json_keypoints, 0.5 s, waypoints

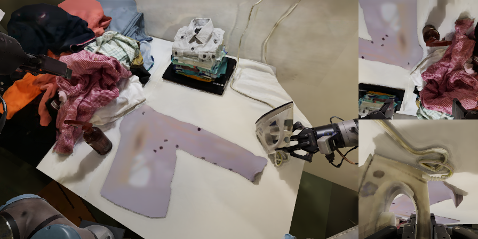R 422 -215 96, -10 86 -50, -97 -20 -15, 23. L 371 406 434, 49 0 -87, 3 100 2, 88. Camera 76 -5 762, 51 19 -84, 19 -98 -10
{"right": {"points": [433.9, -318.2, 155.1, 442.8, -210.5, 98.8, 401.2, -219.0, 92.3]}, "left": {"points": [311.7, 405.5, 538.6, 372.2, 459.4, 435.0, 369.3, 351.8, 433.3]}}

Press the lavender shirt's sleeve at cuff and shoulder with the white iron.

{"right": {"points": [435.4, -327.4, 159.7, 452.5, -217.9, 104.7, 394.4, -229.8, 95.6]}}
